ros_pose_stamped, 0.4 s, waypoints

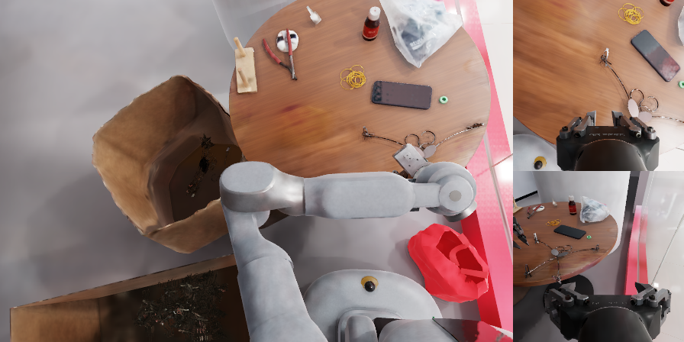R 295 -341 186, 77 23 -60, 29 -96 1, 102. L 430 -10 98, 40 4 -92, 60 -77 23, 29. Camera 161 202 1040, 26 17 -95, 4 -99 -16
right_pose: {position: {x: 0.2954, y: -0.3408, z: 0.1863}, orientation: {x: -0.884, y: -0.131, z: -0.444, w: 0.062}}
right_gripper: {position: 0.1018}
left_pose: {position: {x: 0.4301, y: -0.0101, z: 0.0979}, orientation: {x: 0.920, y: 0.334, z: 0.199, w: 0.050}}
left_gripper: {position: 0.0287}

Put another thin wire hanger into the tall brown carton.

left_pose: {position: {x: 0.4332, y: -0.1099, z: 0.0768}, orientation: {x: 0.910, y: 0.359, z: 0.199, w: 0.062}}
left_gripper: {position: 0.0278}
